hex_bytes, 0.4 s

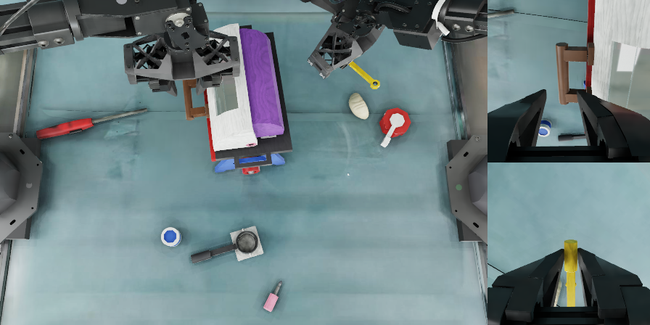R 180 707 402, -1 98 22, 75 -14 65, 11. L -87 597 281, -6 100 1, 99 6 12, 28. Camera 783, 0 97 26, 100 0 0

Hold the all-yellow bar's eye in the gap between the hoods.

7247E274486F7D645EFFF80080080080080080089C
